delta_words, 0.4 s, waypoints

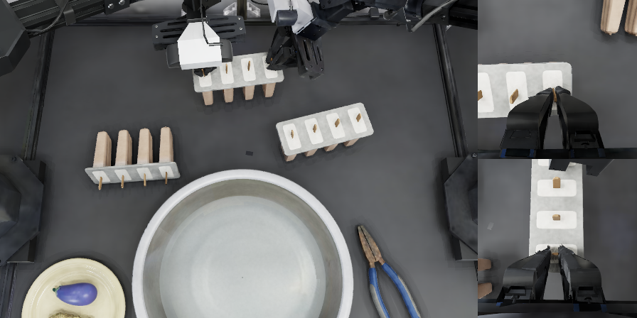R 52 678 401, -61 79 -9, -14 1 99, 8. L -69 675 382, 1 97 -25, -99 -2 -12, 3. Camera 795, -1 95 30, 100 1 0

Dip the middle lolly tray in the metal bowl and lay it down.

R up 10 away 3 tipaway 1 tipleft 1 close 8 L up 9 away 3 tipaway 1 ccw 1 tipright 1 close 3
